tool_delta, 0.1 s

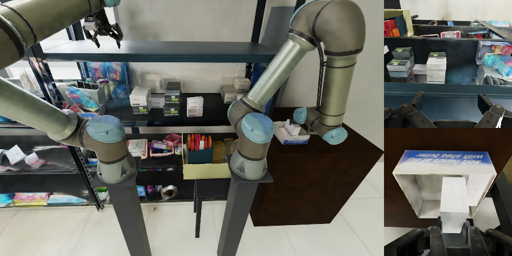R 630 574 958, -5 66 75, -100 2 -8, 34. L -376 156 913, -1 88 47, -100 1 -5, 88. Camera 697, 1 54 84, 100 -2 0

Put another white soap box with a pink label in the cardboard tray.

R514504510500500500467
